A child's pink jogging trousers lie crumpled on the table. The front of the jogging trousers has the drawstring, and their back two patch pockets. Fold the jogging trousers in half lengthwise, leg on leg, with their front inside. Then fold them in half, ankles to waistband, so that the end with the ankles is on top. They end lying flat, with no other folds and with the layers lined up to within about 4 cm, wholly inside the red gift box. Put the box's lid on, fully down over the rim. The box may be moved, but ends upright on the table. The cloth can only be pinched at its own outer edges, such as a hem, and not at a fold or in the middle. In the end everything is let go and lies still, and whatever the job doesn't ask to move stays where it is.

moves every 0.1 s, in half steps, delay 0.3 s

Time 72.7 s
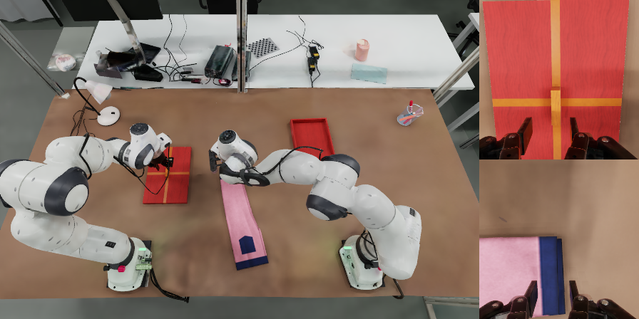C563 R486811387501600499485501599040e571689322 L403798386500600499600500501047e376648309

R498510499499500502460 L499518502503500499460
R497502501499500502460 L500504500501500498460
R499498502500500500463 L500496500500500500460
R500502500500500500472 L500498500500500500466
R501502498500500500481 L500498500500500500476
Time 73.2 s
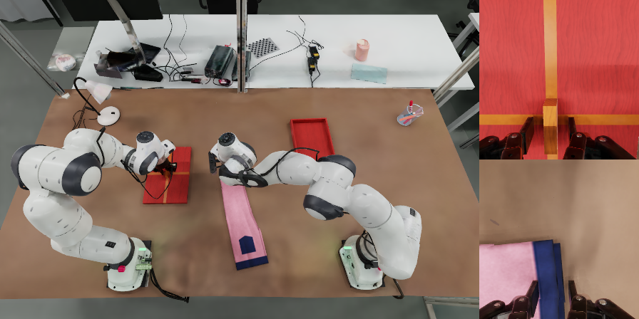C563 R485814387500600499485501599033e570692323 L403810387501600500600499501038e378653321

R501502498500500500488 L500500500500500500485
R501500498500500500488 L500500500500500500485
R501500498500500500488 L500500500500500500485
hold
hold
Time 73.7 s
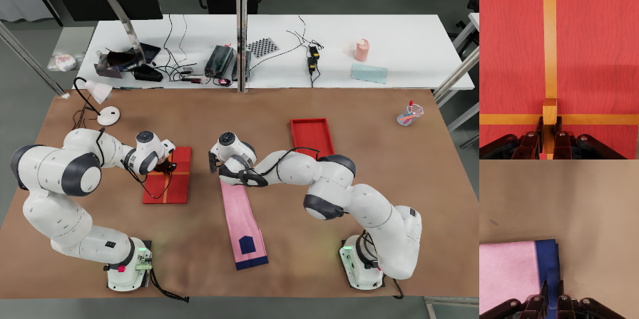C563 R485814387500600499485501599012e570692323 L403810387501600499600499502015e378653321

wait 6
R501482494
R502462488
R503438481
R504432479
R506448485
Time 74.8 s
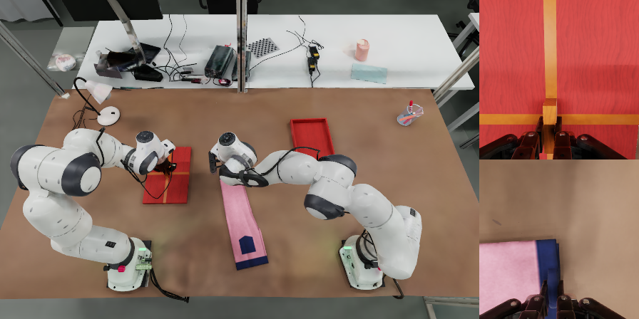C563 R485814387500600499485501599012e570691323 L403810387501600499600499502015e378653321

R505466491
R503486499
R499494502
hold
hold
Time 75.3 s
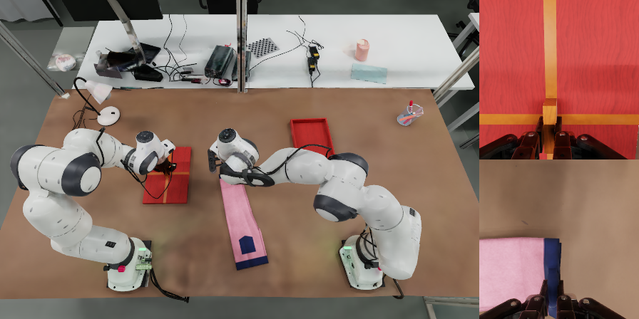C563 R486800382500600499485501599012e574682319 L403810387501600499600499502015e378653321

hold
hold
hold
hold
hold
hold
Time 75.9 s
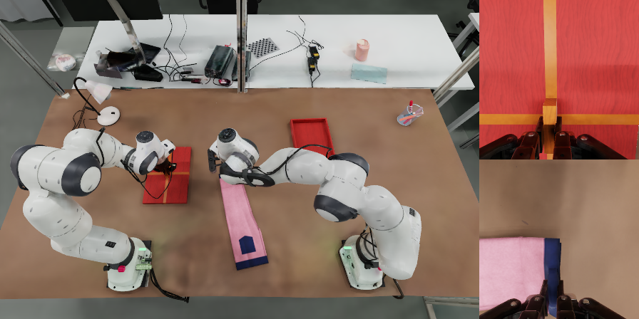C563 R486799382500600499485501599012e574681319 L403810387501600499600499502015e378653321

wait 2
R500496500
R500490500
R501478498
R501468498
R503456499
R503452499
R503444499
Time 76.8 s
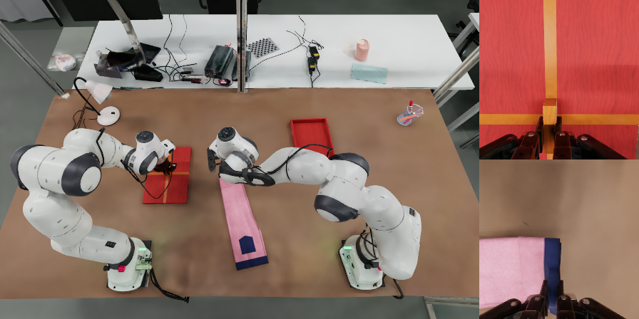C563 R485796382500600499485501599012e575680319 L403810387501600499600499502015e378653321

R503438499
R507430499500504500490
R511426497500510500490
R518422491501518498490
R523420487501524498490
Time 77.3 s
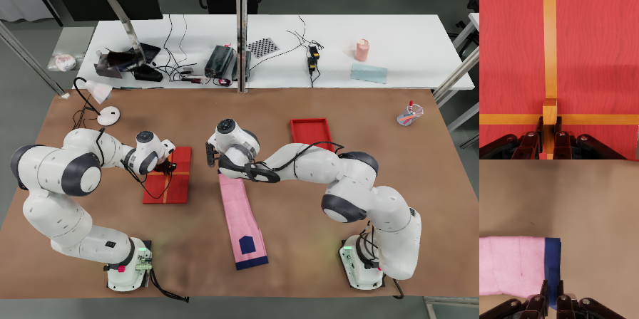C563 R485782382500600499486501599012e579675317 L403810387501600499600499502015e378653321

R533416481500532500490
R542414479500540500490
R553414471500546500490
R555414468501550498490
R562414463501556498490
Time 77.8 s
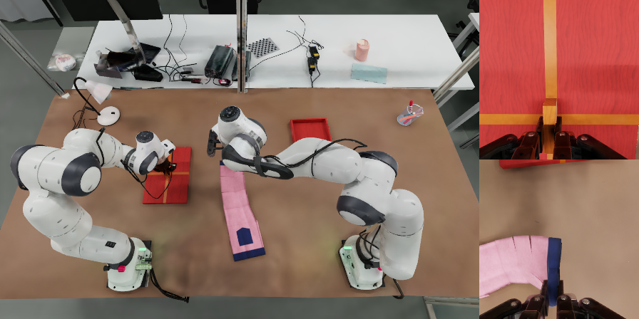C563 R491760379500600499510501600012e587665312 L403810387501600499600499502015e378653321

R567414463501560498490
R575414460500564500490
R576414458500566500490
R580416459503568499490
R580418456503570499490
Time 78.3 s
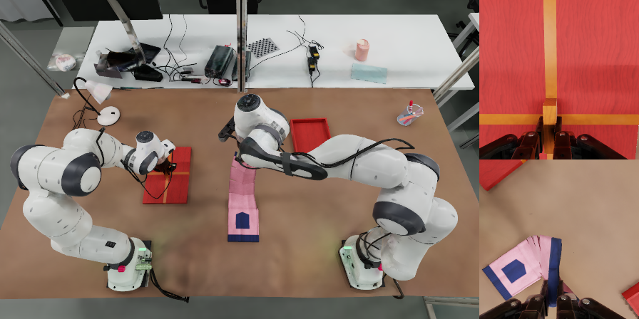C563 R506736371500600499560501580012e605653303 L403810387501600499600499502015e378653321

R582422455501570498490 L516476499
R584424456500570500490 L535454498
R585430459501570498490 L565432496
R583434458503570499490 L585430493
R582436459503570499490 L607458493
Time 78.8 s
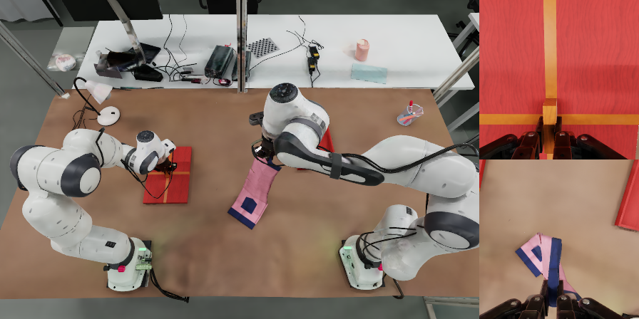C563 R528713360499600499597501525012e628646294 L405807387500600500600500501015e379652320

R584440460502568501490 L616482493
R585446463500566500490 L623502494
R582452464501566498490 L623504499
R577460466501562498490 L623500499500498500490
R574464466500558500490 L622500496
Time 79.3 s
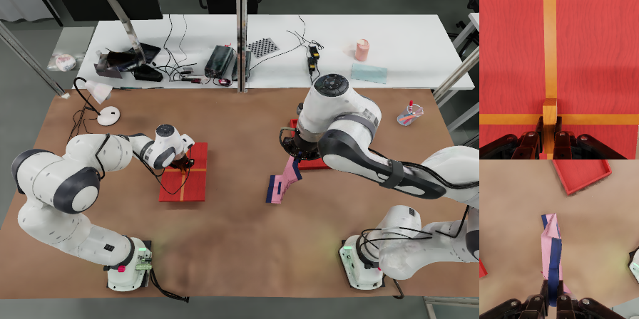C563 R550695349499600500591501458012e648646284 L431796385501600500600499501015e383650313

R574470471500554500490 L622500496
R575474474500552500490 L624500497
R573484477500548500490 L625500498499498502490
R574488480502544501490 L624502497
R571494485502538501490 L623500499
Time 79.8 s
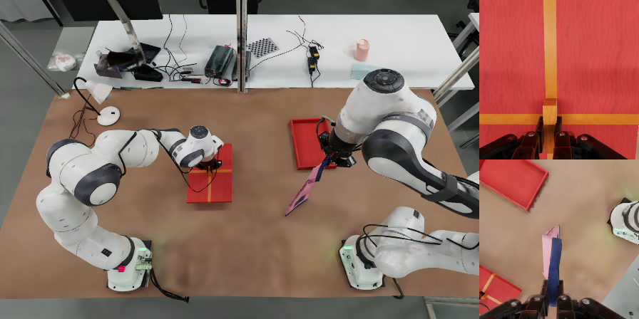C563 R571684341500600500553500415012e659651272 L464796384501600500600499502015e394657322

R569498489501532498490 L623500499
R568502499501528498490 L625500498
R567502510501524498490 L625502498501498503490
R561502521502518501490 L624502497
R554502531500512500490 L621502498
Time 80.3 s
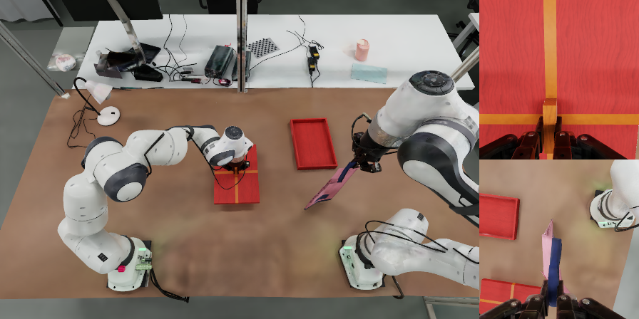C563 R590681337500600500518500402012e665656260 L497796382501600499600499503015e410669329

R538504545501506498490 L604516500
R527502552501504498490 L588532501
R511500560 L559544499
R506498557 L540542501
R501510568 L518530500
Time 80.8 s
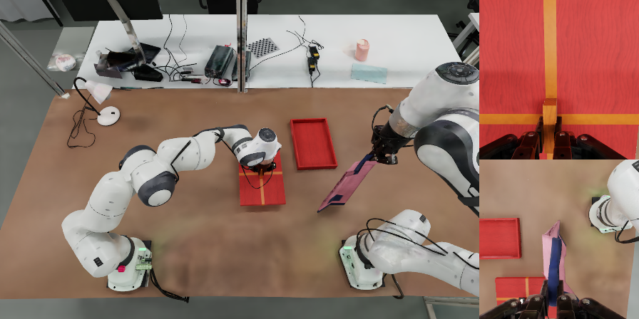C563 R604682345500600500505500400012e665657257 L527799381500600499600500504015e426687332

R498520578 L506522501
R498532587 L501508498500500500514
R496532586 L503498499501500498513
R497534589 L504490497500500500530
R497538591 L500486496500500500522
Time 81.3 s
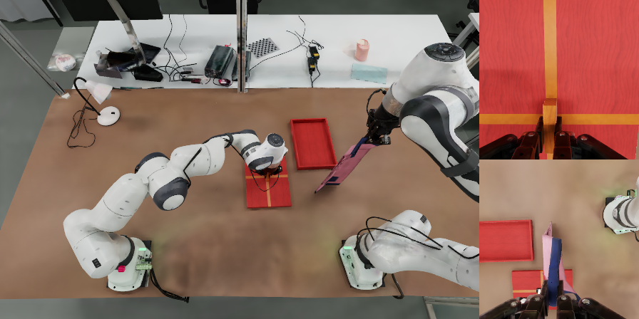C563 R605685363500600500504500400012e658652265 L534809381500600499600500504015e433699332

R498548594 L498458495500500500514
R496554595 L498430495
R496560595 L464418490
R496562595 L434428488
R496564595 L400450484
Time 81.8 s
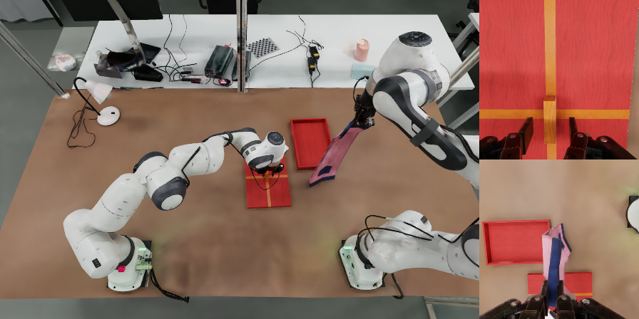C563 R604695384500600500504500400012e649647277 L535805382501600500600499505045e433697332

R494564594 L388458485
R494566594 L383466482
R494566594 L385464483
R495564592 L386462481
R494562589 L384462480
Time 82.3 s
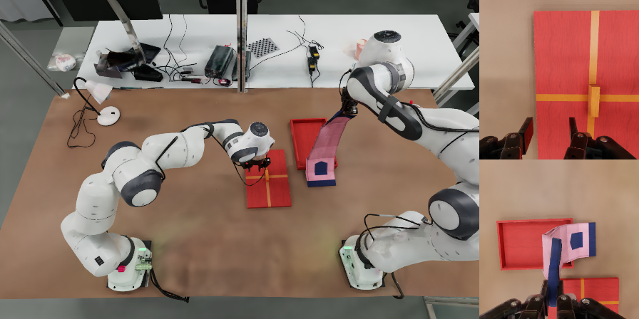C563 R603714412501600500504500400012e636646297 L513785380500600500600500505045e416672327

R495558588 L385462483
R496554586 L385462483
R497548580 L396464484
R496542577 L404468486
R494538576 L431478489
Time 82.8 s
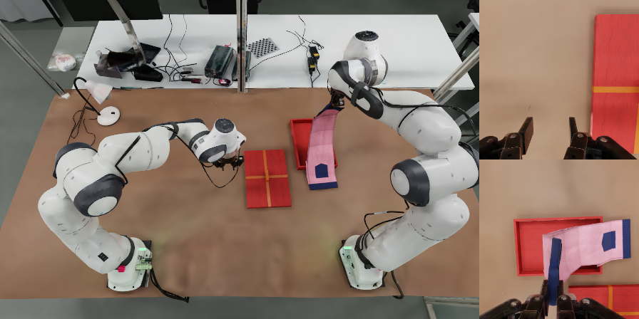C563 R602732436501600501504501400012e624652318 L482775377500600500600500505045e397654315

R494536576 L450486492
R496534572 L481494492
R497528571 L496498495
R496522559 L502502496
R496516547 L502502496
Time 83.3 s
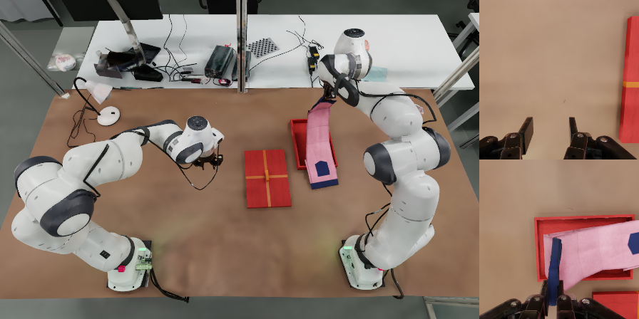C563 R601744456501600501504501400012e616664337 L462768375500600500600500505045e385647302

R497506523
R499498506
R501496498
hold
hold
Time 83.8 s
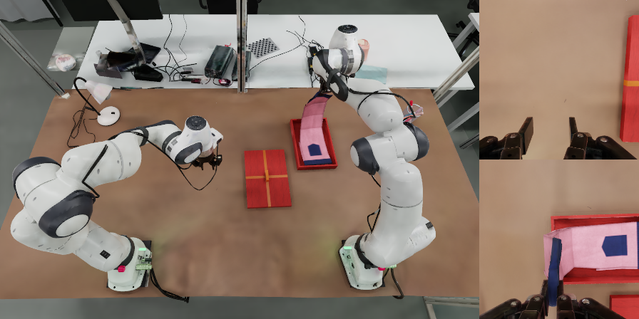C563 R600749467501600501504501400012e614676348 L462768375501600500600499505045e385647302

hold
hold
R499502506506500501490
R499504511512500502490
R500504504509500500490
